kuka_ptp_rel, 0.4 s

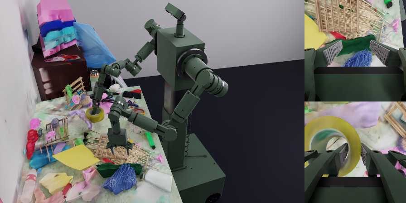R joints 140 -94 37 71 22 -94 -129, 593 -211 105, 32 0 -95, 0 -100 0, 31. L joints -127 -86 114 -85 -37 115 79, 528 307 151, -10 -24 -96, -92 39 0, 74. Torso joints 221. Base. Head 0 52. Camera 759 1442 1288, -29 -77 -56, -94 35 0

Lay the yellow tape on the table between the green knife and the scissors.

R: GRIP(0.0)
L: GRIP(76.0)
SET_base({forward -19.4, left -0.3, turn_left 0.00})
